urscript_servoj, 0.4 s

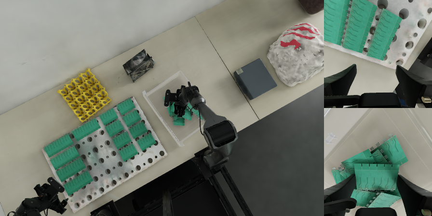R joints -5 106 -57 15 45 -70, 314 -289 42, 2 16 -99, 80 -59 -8, 83. L joints 30 84 -49 -1 61 97, 203 407 128, -1 -1 -100, -92 -38 1, 82. Camera 194 -121 1111, 13 -8 -99, -48 -88 0
servoj([-0.0889, 1.8558, -0.9864, 0.2698, 0.7802, -1.2210]) # right
rq_move(42) # right
servoj([0.5164, 1.4596, -0.8524, -0.0093, 1.0684, 1.6970]) # left
rq_move(44) # left

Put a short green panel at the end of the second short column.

servoj([-0.0573, 1.8070, -1.0301, 0.2492, 0.8629, -1.1608]) # right
rq_move(147) # right
